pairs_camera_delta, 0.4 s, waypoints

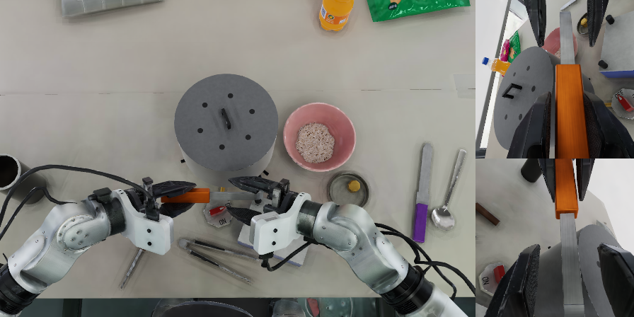R -3 56 746, -89 -23 39, 5 -90 -42, 43. L -73 56 739, 82 -22 53, -4 90 43, 20. Camera 923, 0 -29 -96

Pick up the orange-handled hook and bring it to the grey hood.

R: position x=-1 y=-1 z=+1 rotation rx=+0.9 ry=+0.1 rz=-0.6 grip=-43 | L: position x=+0 y=+0 z=+0 rotation rx=-0.1 ry=+0.0 rz=+0.0 grip=-20
